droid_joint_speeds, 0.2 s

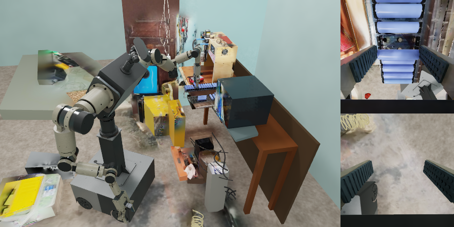R joints 117 -87 68 82 -9 -59 -153, 403 -440 -237, 30 -2 -95, -2 -100 2, 76. L joints -137 -41 76 -101 -51 121 -30, 458 727 86, 0 0 -100, 51 -86 0, 65. Base. Head 52 58. Camera 940 -1171 1127, -29 77 -57, 93 36 0

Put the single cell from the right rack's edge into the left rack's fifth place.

[0.00, 0.00, 0.00, 0.00, 0.00, 0.00, 0.00, 0.00, 0.08, -0.06, 0.01, 0.04, 0.06, -0.12, 0.05, 0.28, 0.000, 0.000, 0.00, 0.00, 0.00]
